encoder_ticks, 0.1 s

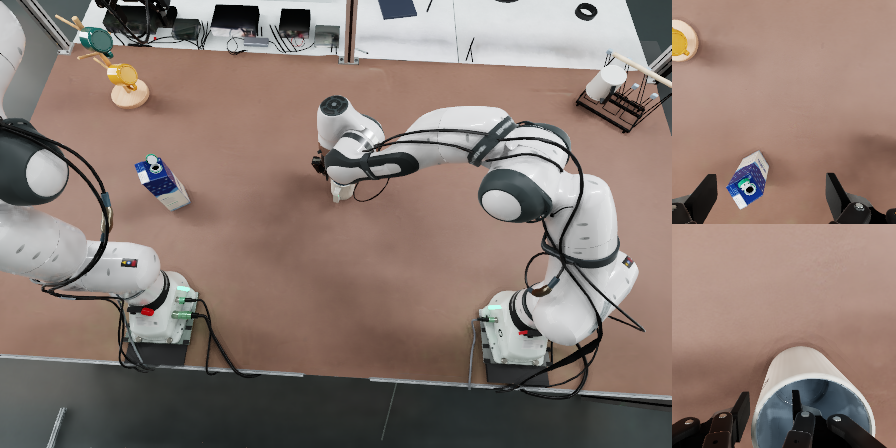R joints 42 41 14 -92 -11 130 70, 405 34 72, -1 -1 -100, -16 -99 1, 40. L joints 0 -2 -7 -87 1 85 -8, 533 477 517, 4 1 -100, 4 -100 -1, 89. Camera -175 4 1117, 37 1 -93, 6 -100 1
2530,2512,2203,1005,1926,3532,2840,40,2048,2021,1968,1063,2057,3018,1954,89

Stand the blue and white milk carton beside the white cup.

2523,2458,2213,997,1938,3495,2833,40,2048,2021,1968,1063,2057,3018,1954,89
